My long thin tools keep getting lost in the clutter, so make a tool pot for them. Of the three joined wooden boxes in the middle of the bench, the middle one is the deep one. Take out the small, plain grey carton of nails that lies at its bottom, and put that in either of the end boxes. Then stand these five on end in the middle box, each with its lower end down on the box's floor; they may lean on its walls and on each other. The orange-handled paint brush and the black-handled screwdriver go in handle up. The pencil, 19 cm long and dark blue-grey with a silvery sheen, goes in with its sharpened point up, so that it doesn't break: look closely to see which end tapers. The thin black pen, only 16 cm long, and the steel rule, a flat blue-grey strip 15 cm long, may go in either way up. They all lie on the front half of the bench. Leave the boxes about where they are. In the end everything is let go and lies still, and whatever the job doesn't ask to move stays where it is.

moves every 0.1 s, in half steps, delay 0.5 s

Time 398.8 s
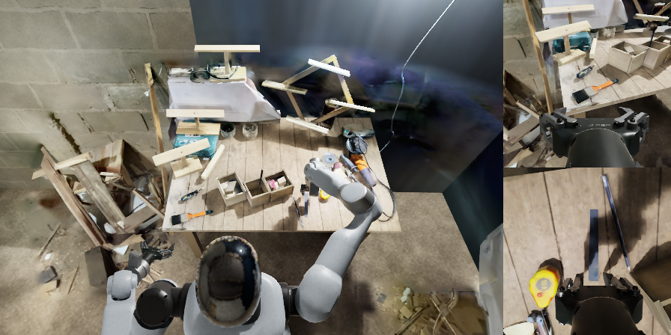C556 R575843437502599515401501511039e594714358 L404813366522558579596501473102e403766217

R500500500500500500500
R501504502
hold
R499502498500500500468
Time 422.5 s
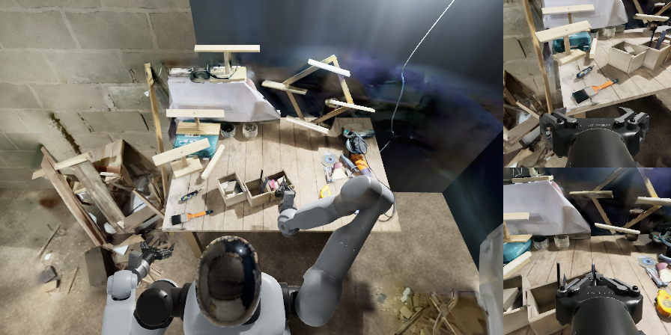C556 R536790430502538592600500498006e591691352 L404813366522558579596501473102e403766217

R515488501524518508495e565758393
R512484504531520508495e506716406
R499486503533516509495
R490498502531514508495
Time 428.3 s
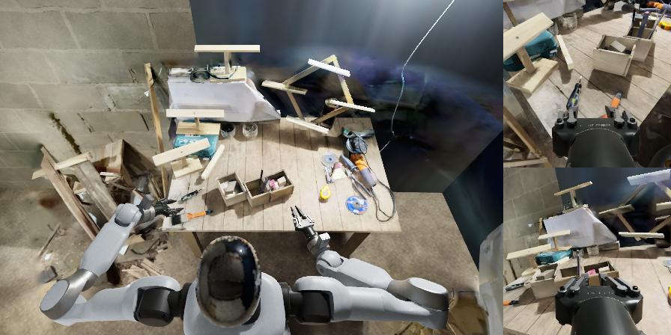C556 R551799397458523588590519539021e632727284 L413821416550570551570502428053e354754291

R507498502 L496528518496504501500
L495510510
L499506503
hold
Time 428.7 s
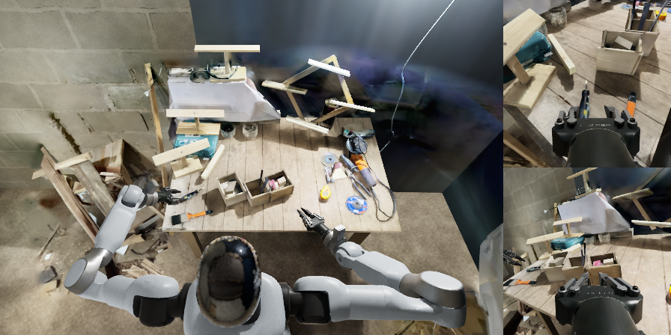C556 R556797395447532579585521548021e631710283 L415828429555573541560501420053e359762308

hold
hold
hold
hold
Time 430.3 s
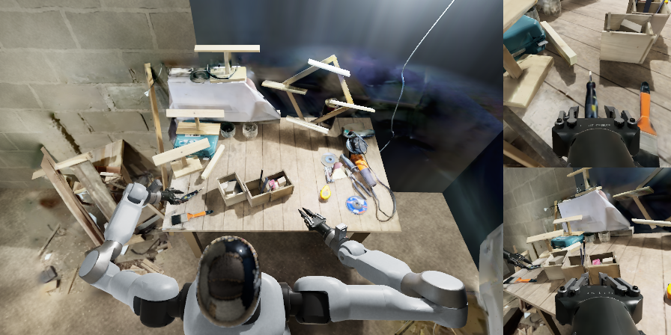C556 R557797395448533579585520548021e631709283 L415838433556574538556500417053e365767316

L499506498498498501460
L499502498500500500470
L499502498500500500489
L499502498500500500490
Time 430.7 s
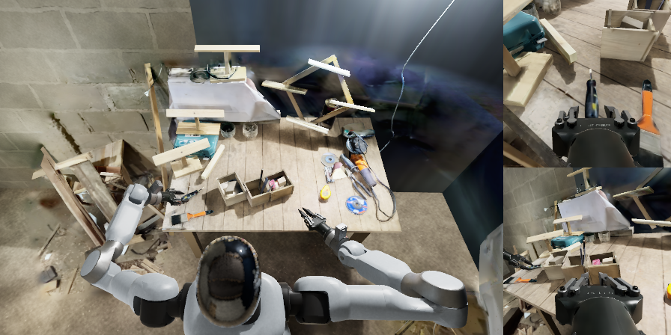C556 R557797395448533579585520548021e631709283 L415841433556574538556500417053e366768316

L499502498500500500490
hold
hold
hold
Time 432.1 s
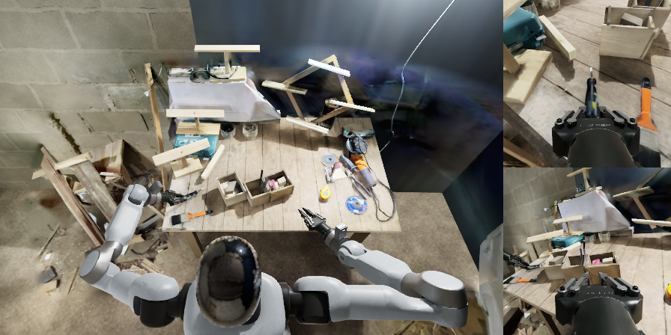C556 R557797395448533579585520548021e631709283 L413839431553577536554502416023e364765316

L558388509517538536490
L565396508517538536490
L580410509516538539490
L591420511518538538490
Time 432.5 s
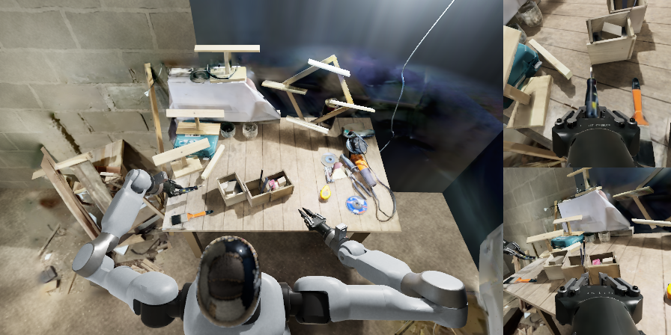C556 R557797395448533579585520548021e631709283 L417817433540585533531521407023e362756322

L604438511516538537490e545448577
L606450510516538539490e552438579
L607464512516538539490
L608476510514538539490
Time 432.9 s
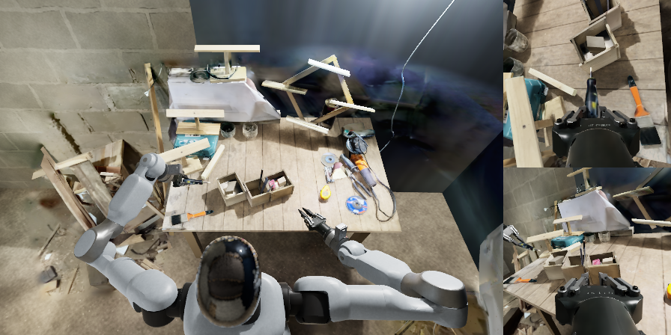C556 R557797395448533579585520548021e631709283 L428797434523591534497536407023e366748334

L610484511514536539490
L611488513516536539490e588432568
L605492515516536539490
L602492516517536541490
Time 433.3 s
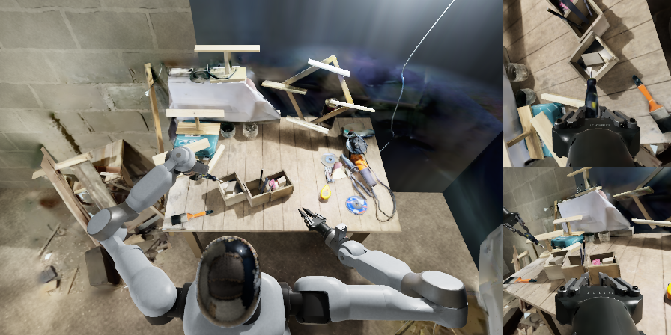C556 R557797395448533579585520548021e631709283 L448788437507591540463540416023e378738350

L601496514514534539490e607440544
L597496516514532538490e610440534
L578502516513526531490
L560510514511522526490
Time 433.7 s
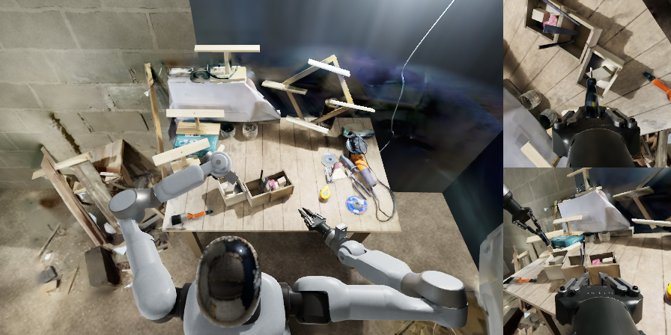C556 R557797395448533579585520548021e631709283 L471787439494586550432533435023e396728364

L536510510506514517490e553464506
L524504508505508509490e539454501
L507490512506502504490
L502492506
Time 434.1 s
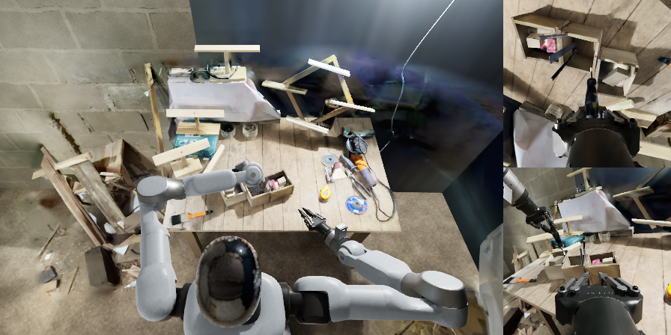C556 R557797395448533579585520548021e631709283 L492788441485578560412517456023e416719371

L499492504
L499492504
L499492504
L501494504
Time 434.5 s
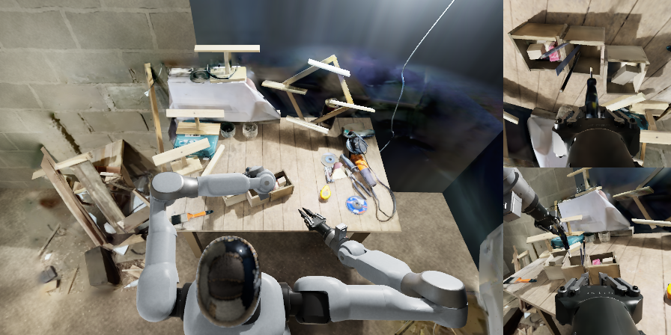C556 R557797395448533579585520548021e631709283 L497791442483575564408511463023e425714373

L501496502
hold
hold
hold
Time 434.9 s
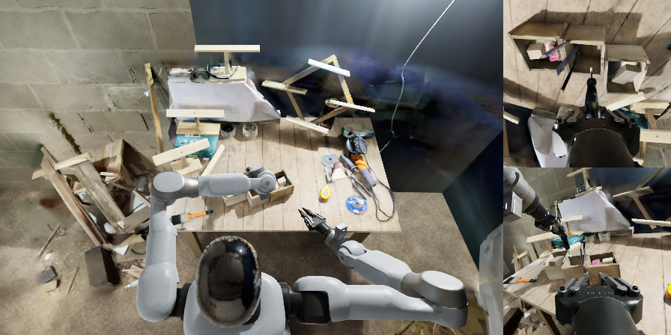C556 R557797395448533579585520548021e631709283 L497790442483575564408511463023e425714373

hold
L500530500
L500560500
L497564497
L497558497e516508503
L501552502e516504503
L496550501
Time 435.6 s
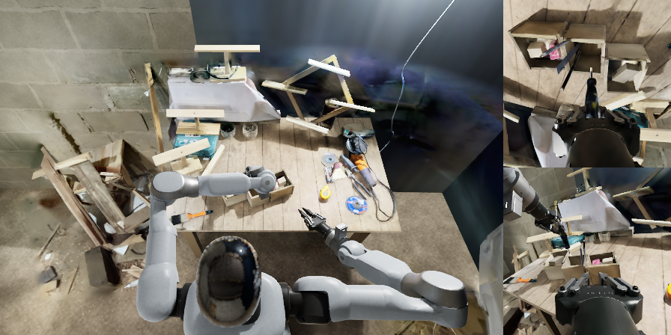C556 R557797395448533579585520548021e631709283 L497790443484574565408512463023e426714373

L496540501
L497532499
L497526499
L500524500
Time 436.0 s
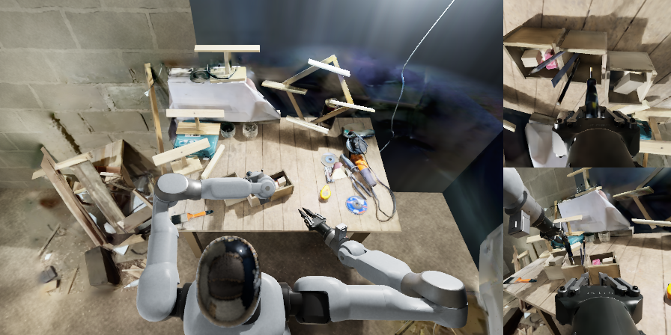C556 R557797395448533579585520548021e631709283 L497803442484575564408511463023e427718373

L498522501
L500518500
L498516501
L499516498
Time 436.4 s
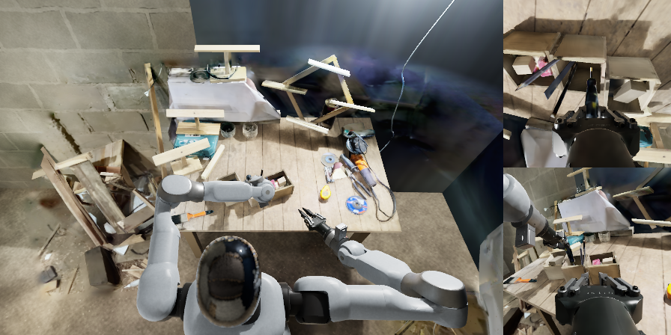C556 R557797395448533579585520548021e631709283 L497809443483575564408511463023e429721374

L497516499
L499512498
L500508500501500502520
L500504500501500502520
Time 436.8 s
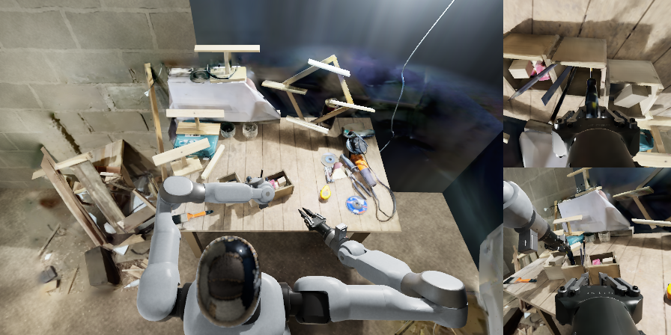C556 R557797395448533579585520548021e631709283 L497813443483575564408511463023e429723374

L497504499500500500515
L496504499
L497504499
L501504497
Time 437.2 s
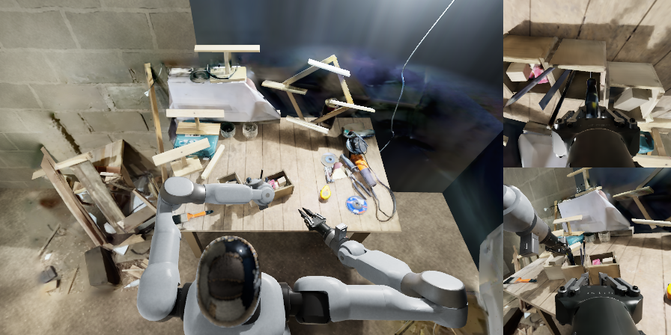C556 R557797395448533579585520548021e631709283 L497814443483575564408511463026e430724374

hold
hold
hold
hold
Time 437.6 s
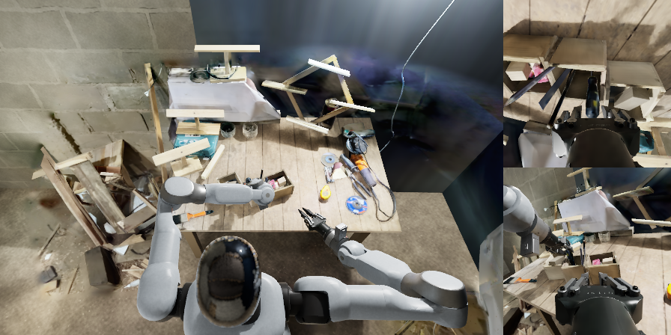C556 R557797395448533579585520548021e631709283 L497814443483575564408511463041e430724374

hold
L503490490
L503480480
L494456460495512504500
L483440442489524506500
L456450444484538510500
L437472449481548513500
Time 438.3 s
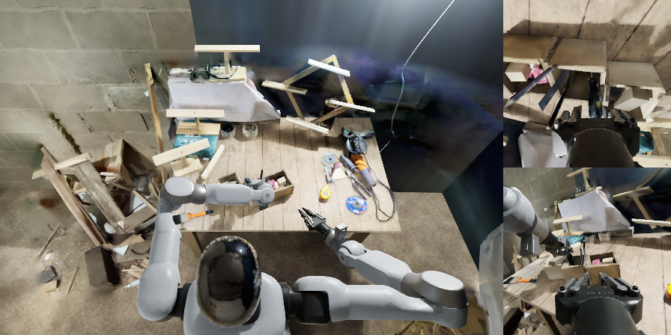C556 R557797395448533579585520548021e631709283 L497815442483575564408511463041e428722373

L420488455479550514500
L419492457478550515500e387452447
L415496460478548515500e393460441
L414496467479548514500
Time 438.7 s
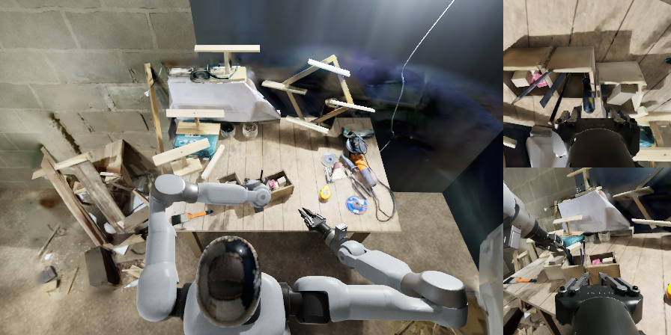C556 R557797395448533579585520548021e631709283 L493806433490578561402504479041e418715371

L412504468479548514500
L412506468482548515500
L420512472481544513500
L429516475483538511500
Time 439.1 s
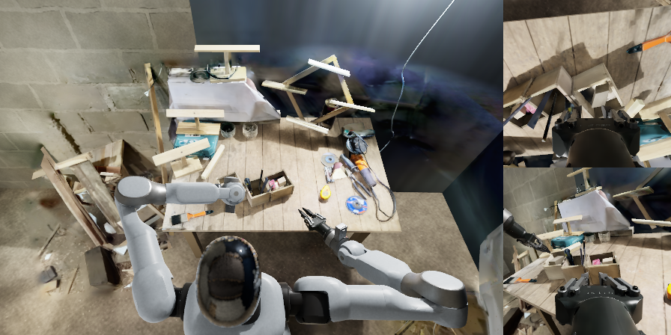C556 R557797395448533579585520548021e631709283 L476804424502587549402493516041e395707361

L433522484485536512500
L431526485486536514500e538394486
L431542487482540515500e541434502
L434558488480544516500
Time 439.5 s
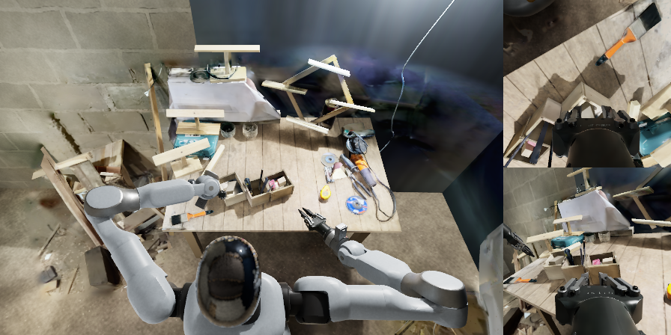C556 R557797395448533579585520548021e631709283 L460807417508594534415488552041e381701350

L443570491480542516500
L457576492481542513500e568492546
L470570498485536512500e582490549
L474564505490528512500
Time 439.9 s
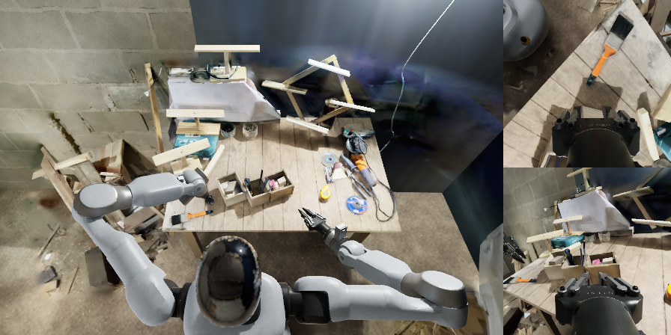C556 R557797395448533579585520548021e631709283 L448813412509598520437490577041e383691348

L485546505494516506500
L491530505495508504500
L495510508e530494512
L498502507e524488506
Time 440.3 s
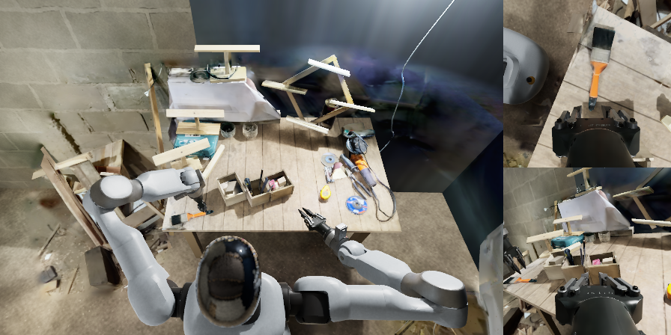C556 R557797395448533579585520548021e631709283 L440829409503600504465497594041e392690354

L495496508
L496496508
L500496506
L500496506
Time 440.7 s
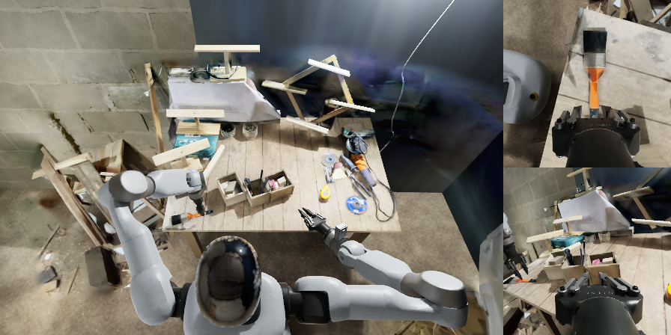C556 R557797395448533579585520548021e631709283 L438836408500600499473501596041e400691359

L499498504
L499498504
hold
hold
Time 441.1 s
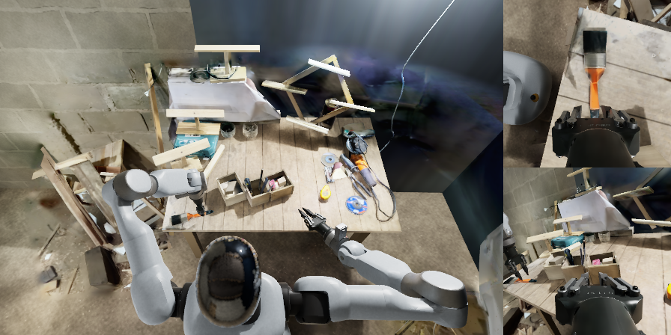C556 R557797395448533579585520548021e631709283 L438836409499600500473500596041e402690360

hold
hold
L500504500
L498510501
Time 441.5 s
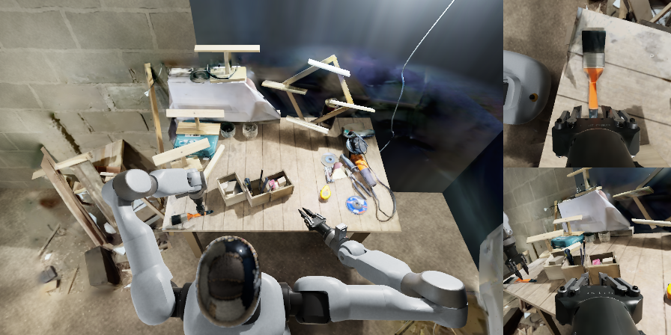C556 R557797395448533579585520548021e631709283 L438836409499600500473500596041e402690360

L498514501500502500500
L499512498e519496506
L497510499e524494506
L494510502
L493512505
L498512501
L497512497
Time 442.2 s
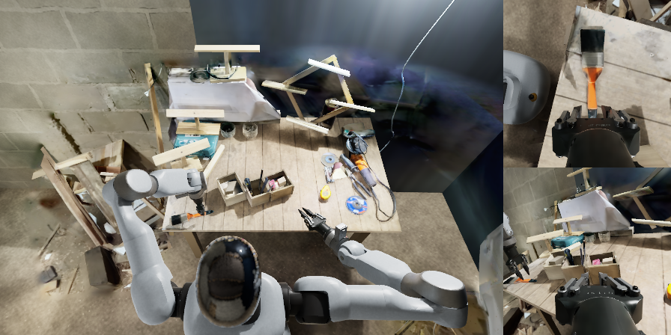C556 R557797395448533579585520548021e631709283 L438838410500600500474500596041e403691361

L499514498e515502505
L499512498e515500507
L497512497
L497514497
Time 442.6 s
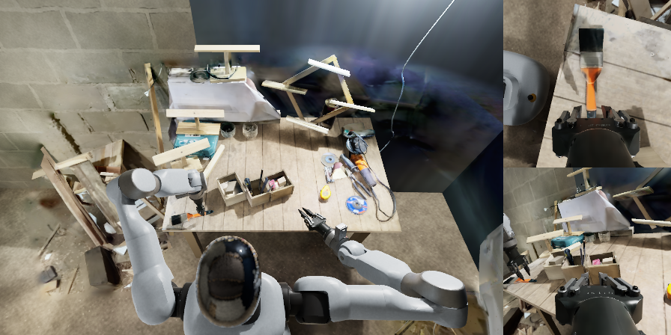C556 R557797395448533579585520548021e631709283 L437839410499600500474499596041e406691362

L499514496
L499512498
L499512498
L499512498
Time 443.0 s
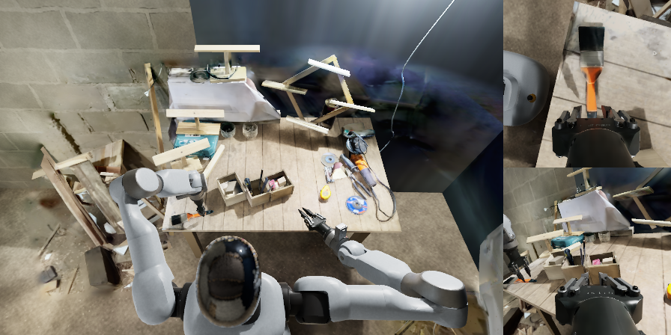C556 R557797395448533579585520548021e631709283 L437841411499600501474499597041e407691363

L499512498
L499512498
L500500500
L500500500
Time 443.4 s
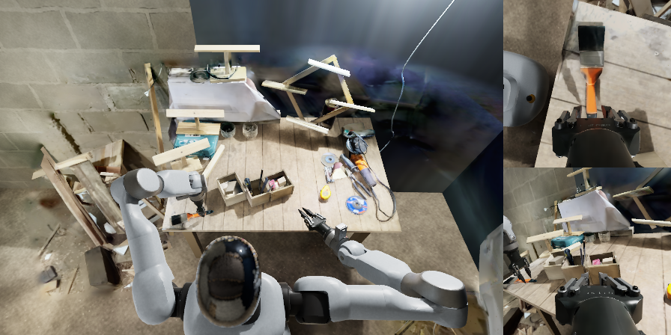C556 R557797395448533579585520548021e631709283 L437843410499600501474499597041e407693363

hold
hold
L499504498
L499504498
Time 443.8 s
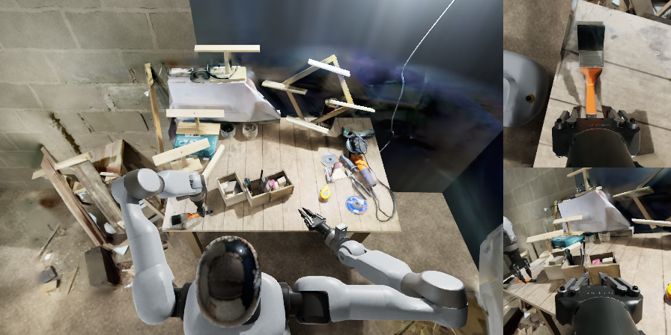C556 R557797395448533579585520548021e631709283 L437844411499600501474499596042e408693363

L499504498500500500465
L501502497500500500465
L499502498500500500475
L499502496500500500488
L499502498500500500488
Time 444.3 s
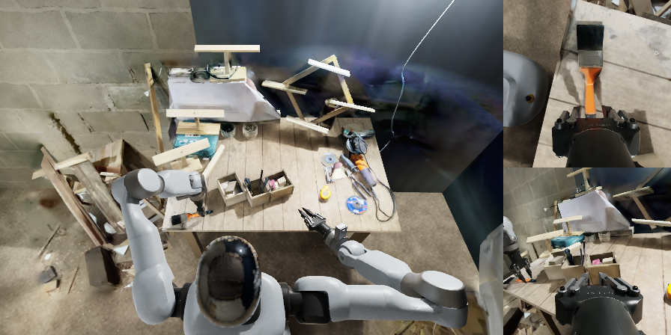C556 R557797395448533579585520548021e631709283 L437844411499600501474499596042e408693363

L501502497500500500488
hold
hold
hold
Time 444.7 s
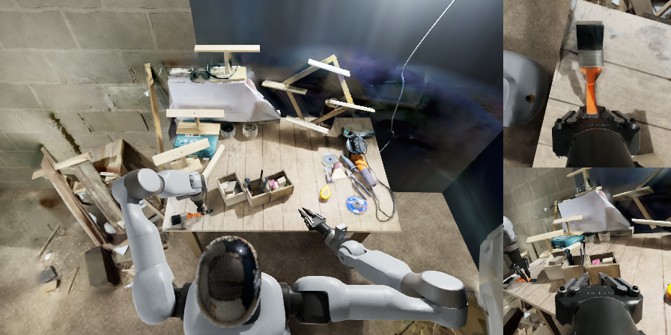C556 R557797395448533579585520548021e631709283 L437844411499600501474499596021e408693363

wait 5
L499488498
L501474497501498497490
L503438501513492489490
L504410505521486482490
L516394498528482473490
L525390497533478467490
L529390492534478464490
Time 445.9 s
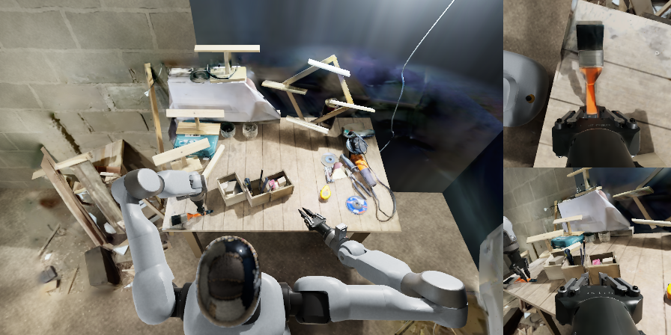C556 R557797395448533579585520548021e631709283 L437842411500600501474499596021e404691360

L532390495534478464490
L536390493534478464490
L537390497535478466490
L549394499535478466490
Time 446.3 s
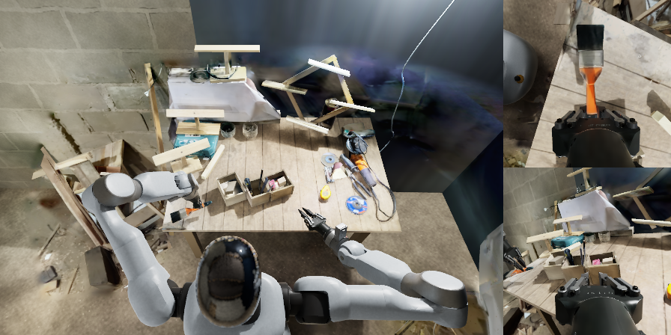C556 R557797395448533579585520548021e631709283 L439821414516596523459485590021e388683345

L558398502536478466490e440562439
L574408505536478466490e463560479
L588416508536480464490
L603440507534482464490
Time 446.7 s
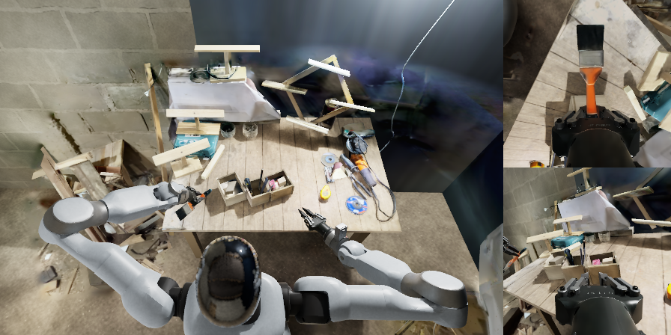C556 R557797395448533579585520548021e631709283 L444798415532580551439476576021e369684325

L606460510533480467490
L612482508531480468490
L613490512533480467490e620590667
L611502517531480469490e627634643
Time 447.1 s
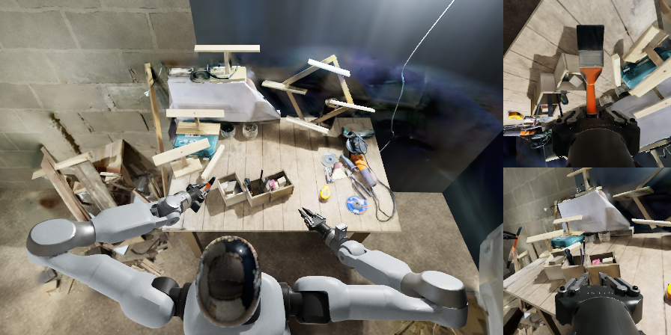C556 R557797395448533579585520548021e631709283 L457778419537553576421475556021e363693323

L606506521531478468490
L587504522526482471490
L572504523523484477490e519764476
L539518526518480481490e521740448
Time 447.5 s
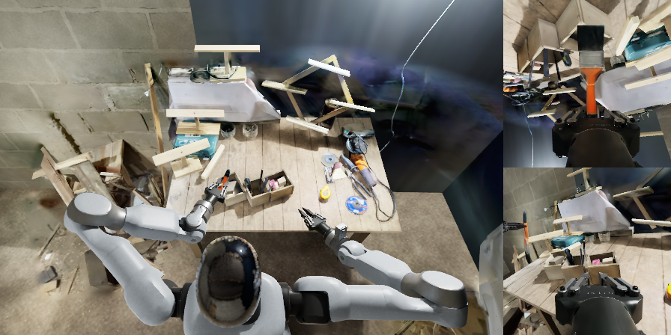C556 R557797395448533579585520548021e631709283 L478771422533522592408484536021e380705348

L533530522515482482490
L523520517510488488490
L514514514506492494490
L502502510503496497490e508536480
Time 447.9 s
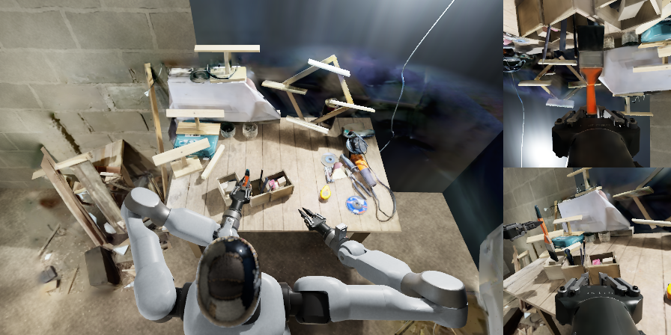C556 R557797395448533579585520548021e631709283 L499770424524495597403496524021e400738363

L499500504e499522485
L495498504
L498494505
L499494504
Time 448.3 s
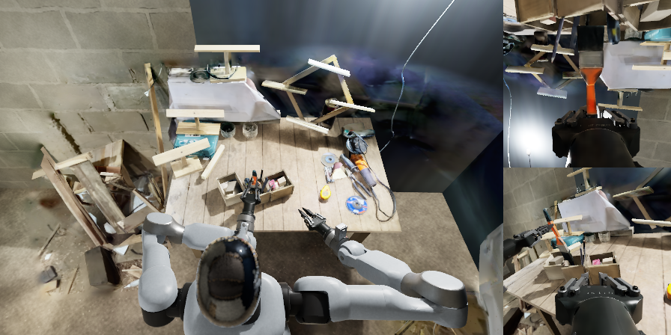C556 R557797395448533579585520548021e631709283 L505774427515486598401504516021e405767357

L499496503
hold
hold
hold
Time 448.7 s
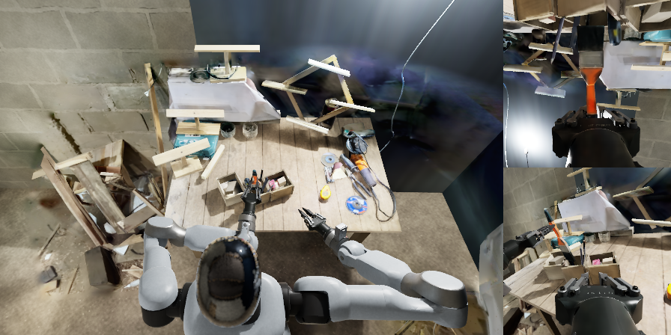C556 R557797395448533579585520548021e631709283 L505775427514486598401504515021e406770355

hold
L501530502
L501560502
L502568499e503560454
L502564499e499568445
L495564504496498501490
L497556503
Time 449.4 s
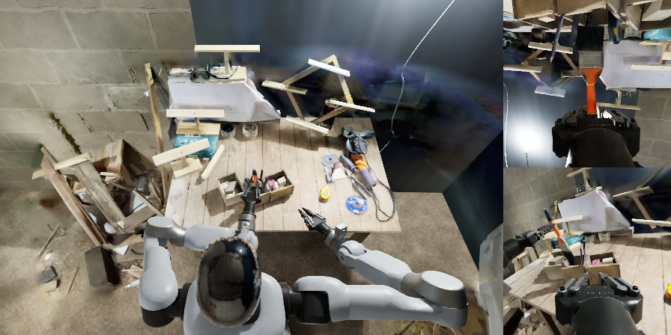C556 R557797395448533579585520548021e631709283 L505775428514485598401505515021e406772353

L502542499e507542459
L503536497e504548452
L496534499
L499522503
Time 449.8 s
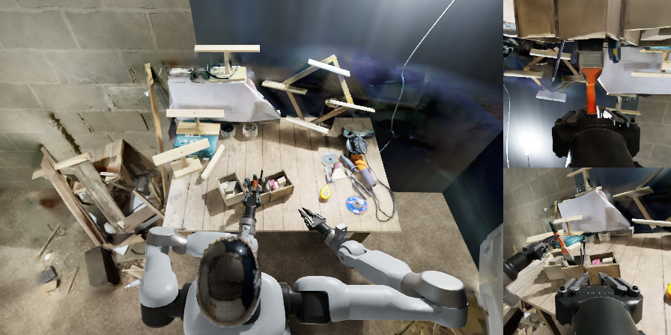C556 R557797395448533579585520548021e631709283 L505788428514486598401504515021e407781346

L502518499
L502518499e505524473
L503516497e504526471
L497520499
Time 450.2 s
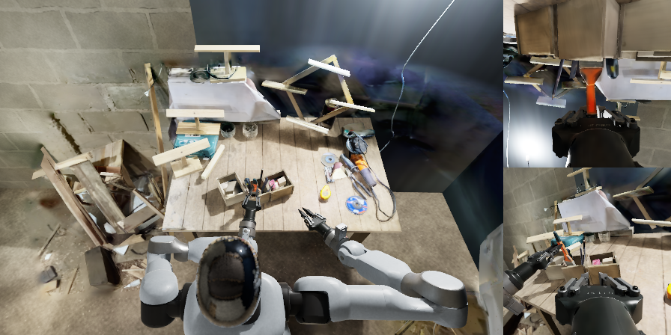C556 R557797395448533579585520548021e631709283 L505795428515487598401504515021e407787340

L502514499
L502512499
L503508497498500501516
L503504497498500501516e502508489
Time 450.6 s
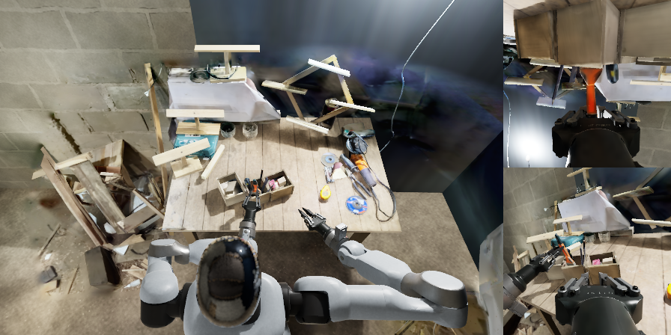C556 R557797395448533579585520548021e631709283 L505798428515487598401504515021e408790338

L503502497499500498513e502508489
L501502496499500498505
L503502497
L501502497
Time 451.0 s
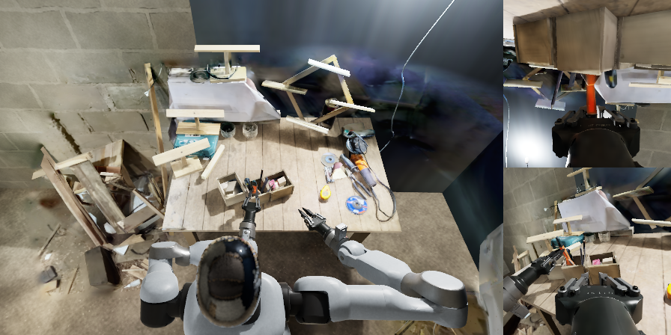C556 R557797395448533579585520548021e631709283 L505800429514487598401503515022e408791336

hold
hold
hold
hold
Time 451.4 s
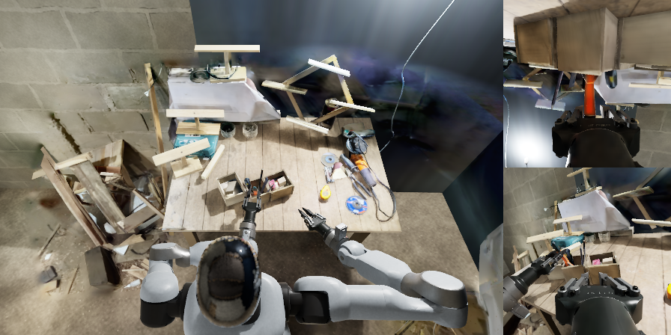C556 R557797395448533579585520548021e631709283 L505800429514487598401504515036e409792335

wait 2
L497502486500500500520
L496504472500500500520
L493492439500500500514
L489476412
L494442413e469514456
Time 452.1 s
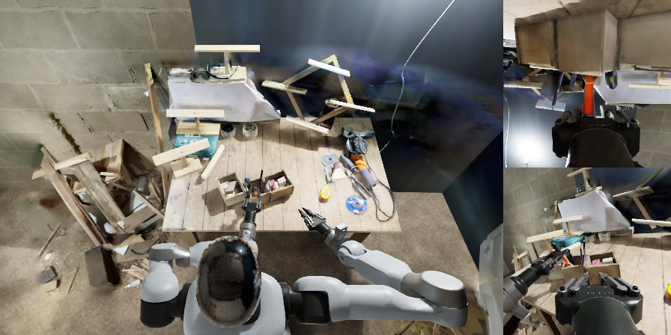C556 R557797395448533579585520548021e631709283 L505800429514487598401504515036e408792334

L495414427e474514458
L494410449
L494424460
L497450474
